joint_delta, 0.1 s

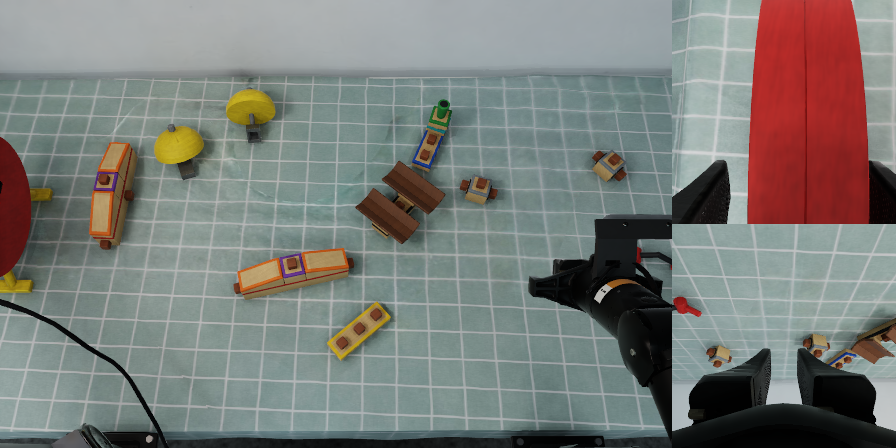R joints 1 54 -30 -2 35 4, 240 -294 151, 58 1 -82, 0 100 1, 21. L joints 42 89 -68 -28 53 55, 321 489 187, 51 2 -86, 1 -100 -2, 55. Camera -7 -3 852, 40 0 -92, 1 -100 0

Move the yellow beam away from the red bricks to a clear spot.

R500500500500500500499 L505492491502526491501
